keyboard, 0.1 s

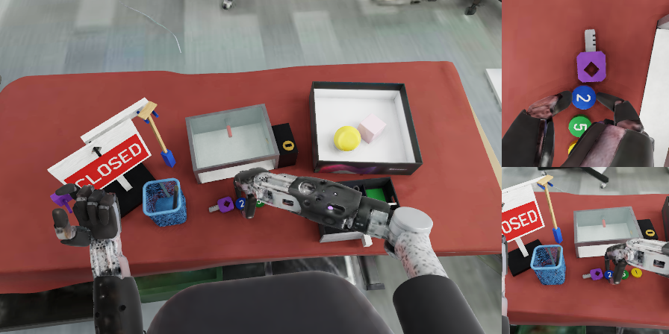R -29 758 295, -17 98 -7, -29 2 96, 30, tips 19 10 142, 21 66 145, 4 36 88, -12 31 84, -31 31 83. L -311 488 190, -23 -97 -7, -8 -5 100, 22, tips 14 21 140, 13 67 145, 15 37 84, 30 31 80, 47 27 75. Camera 766, -1 89 46, 100 1 0

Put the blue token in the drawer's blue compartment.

R> d1 r3 s1 j1 x10 L> z6
